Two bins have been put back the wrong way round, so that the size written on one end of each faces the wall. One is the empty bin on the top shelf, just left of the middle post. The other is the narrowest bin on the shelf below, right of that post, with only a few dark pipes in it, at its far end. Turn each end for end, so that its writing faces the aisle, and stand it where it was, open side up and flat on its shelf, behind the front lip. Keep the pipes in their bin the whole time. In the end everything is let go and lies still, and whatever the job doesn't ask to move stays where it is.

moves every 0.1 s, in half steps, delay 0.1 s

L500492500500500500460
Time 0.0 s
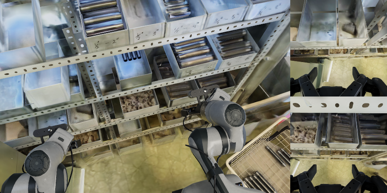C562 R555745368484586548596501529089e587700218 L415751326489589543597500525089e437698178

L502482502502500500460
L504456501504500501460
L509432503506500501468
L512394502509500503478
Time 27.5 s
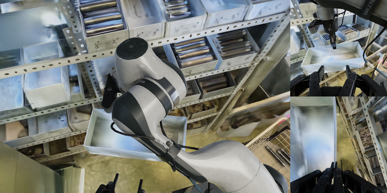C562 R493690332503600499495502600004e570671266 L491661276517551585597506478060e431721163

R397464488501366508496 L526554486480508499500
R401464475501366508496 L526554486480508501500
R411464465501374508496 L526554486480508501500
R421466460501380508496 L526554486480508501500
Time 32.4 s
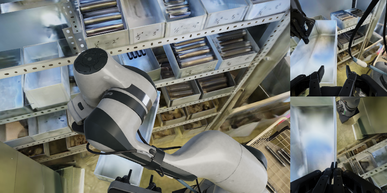C562 R473685321500600500403500523004e563671275 L498681284516563576597505476060e430719163

L505524534506500501500
L504520526508500501500
L503512518506502501500e495508497
L502508512506502501500e495508497
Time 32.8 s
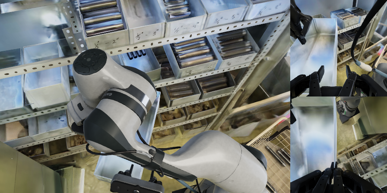C562 R473685321501600500403501524004e563671275 L499685288515562577597505477060e430719163

R504498499 L501504506506502501460
R504498499 L503502504506502501460
L503502504506502501460
L502502502506502501460
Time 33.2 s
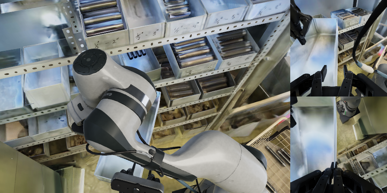C562 R474685321501600500403501524004e563671275 L499685288515562577597505477038e430719163

L502500502506502501462
L502500500504502501471
L504500499504502501481
L504500499504502501490
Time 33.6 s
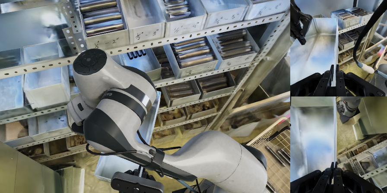C562 R474685321501600500403501524004e563671275 L499685288516562577597505477004e430719163

hold
hold
hold
hold
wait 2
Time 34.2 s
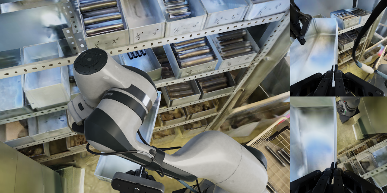C562 R474685321501600500403501524004e563671275 L499685289516561577597505476004e430719163

hold
hold
hold
hold
